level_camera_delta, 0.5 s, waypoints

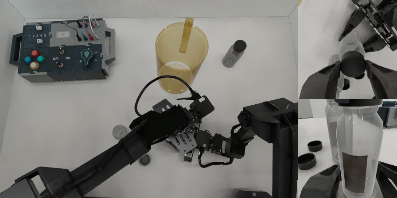R 38 795 87, -95 14 28, 29 -2 96, 45. L 40 694 85, 0 100 1, 51 1 -86, 39. Camera 835, -4 96 26, 100 4 0

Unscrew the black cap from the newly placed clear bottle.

R498504494498499498523 L495465500515497489488
